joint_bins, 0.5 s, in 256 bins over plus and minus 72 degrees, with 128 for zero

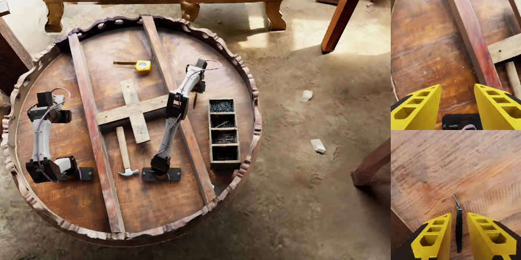R joints -20 146 130 -65 -2 -12, 498 -403 29, 16 -2 -99, -14 -99 -1, 23. L joints 9 58 63 -69 4 9, 224 249 221, 45 0 -89, -1 -100 0, 49. Camera -576 -398 1670, 45 0 -89, 0 -100 0

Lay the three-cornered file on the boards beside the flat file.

122 96 112 116 129 141 37 128 128 128 128 128 128 134
